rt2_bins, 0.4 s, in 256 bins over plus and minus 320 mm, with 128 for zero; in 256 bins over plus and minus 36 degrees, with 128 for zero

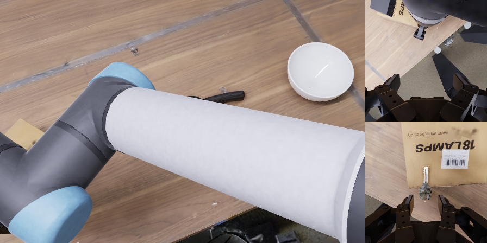R 412 166 124, 0 -1 -100, 48 -88 0, 41. L 323 251 305, -4 0 -100, -66 -75 2, 85. Camera 149 15 802, 41 -18 -89, -40 -92 0

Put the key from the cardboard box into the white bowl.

0 128 128 126 128 128 128 131 128 128 128 128 128 128 0
